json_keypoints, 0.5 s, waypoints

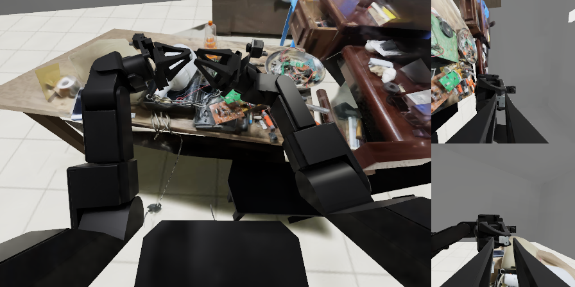R 592 59 226, 7 88 47, 98 -15 13, 29. L 600 93 228, 39 -92 6, -12 1 99, 13. Base. Camera 218 24 475, 50 0 -86, 0 -100 0
{"right": {"points": [583.6, -46.1, 168.6, 568.0, 62.8, 222.4, 616.1, 55.6, 228.7]}, "left": {"points": [553.0, 203.3, 220.7, 597.6, 93.0, 243.8, 601.4, 92.7, 211.3]}, "base": [0.0, 0.0, 0.000]}

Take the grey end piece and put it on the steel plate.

{"right": {"points": [584.9, -37.3, 174.1, 568.6, 71.6, 227.9, 617.6, 64.2, 234.5]}, "left": {"points": [553.0, 203.3, 220.7, 598.0, 93.1, 241.0, 601.1, 92.7, 213.9]}, "base": [-0.1, 0.1, 0.000]}
